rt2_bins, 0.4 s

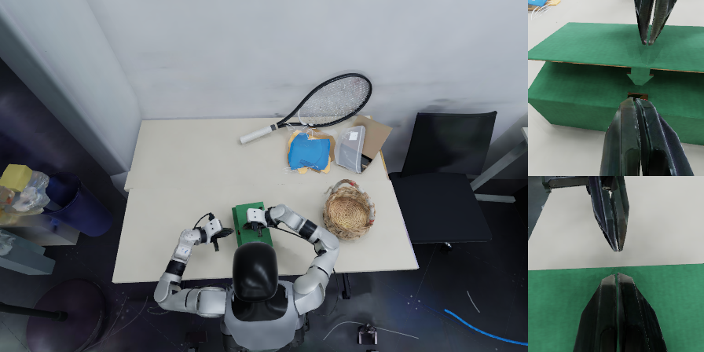R 275 48 119, -7 84 -54, 100 7 -1, 0. L 272 101 98, 28 -86 -42, -95 -30 -2, 0. Camera -118 -13 1174, 50 -2 -86, -5 -100 -1

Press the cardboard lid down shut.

0 128 128 128 128 128 128 255 128 130 129 128 128 128 255
